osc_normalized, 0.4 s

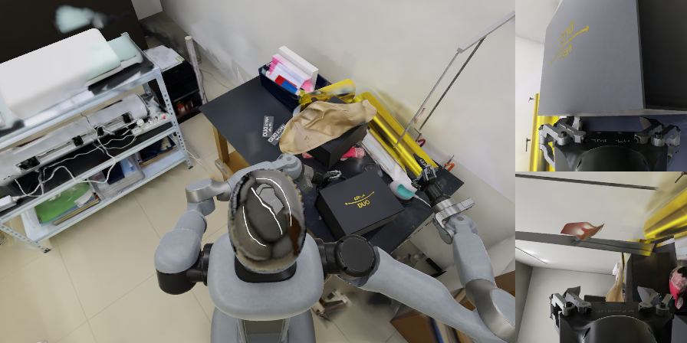R 403 -581 277, 96 28 0, 2 -10 -100, 90. L 411 -361 69, -3 -82 -57, -21 56 -80, 102. Camera -198 20 1214, 53 -2 -85, -4 -100 -1

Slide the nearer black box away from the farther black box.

[0.000, 0.000, 0.000, 0.000, 0.000, 0.000, -0.77, -0.266, -0.067, 0.004, -0.029, -0.015, -0.032, -1.00]
